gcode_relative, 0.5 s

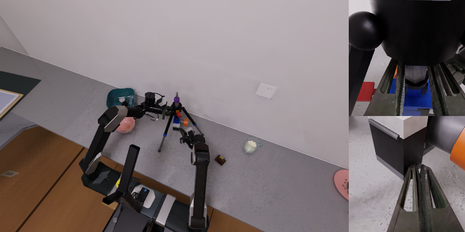R 445 -57 106, 55 83 -11, 84 -55 -1, 0. L 473 -5 237, 29 -95 -13, -96 -30 -1, 20. Camera -161 -277 1152, 54 24 -81, 41 -91 0

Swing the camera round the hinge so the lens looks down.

T1 G91 G1 X-6.2 Y19.2 Z-3.2 A1.6 B2.4 C1.3 S0.0
T2 G91 G1 X-0.1 Y-1.0 Z0.1 A0.0 B0.0 C0.0 S0.0
